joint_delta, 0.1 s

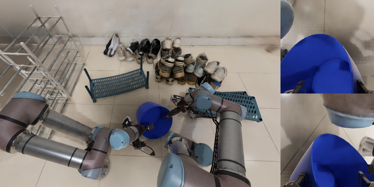R joints 59 -119 133 -69 -62 -71, 240 -162 194, -17 66 -73, -47 60 65, 88. L joints -18 -132 150 -128 -56 -105, 191 -11 182, 45 -44 -78, 4 88 -47, 88. Camera -96 24 1000, 56 -2 -83, -7 -100 -2

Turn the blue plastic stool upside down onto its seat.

R540512485511494573500 L538467499481437536500
